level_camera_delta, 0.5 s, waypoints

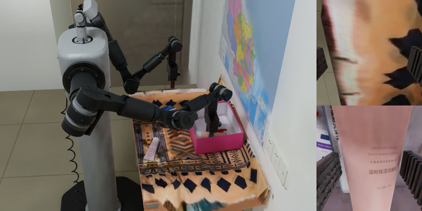R 270 1241 1548, -1 100 -1, 11 -1 -99, 56. L 81 1209 2020, -1 100 0, 15 0 -99, 80. Camera 1310, 0 56 83, 100 0 0

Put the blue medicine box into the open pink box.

R501500501500500500505 L500500500500500500500
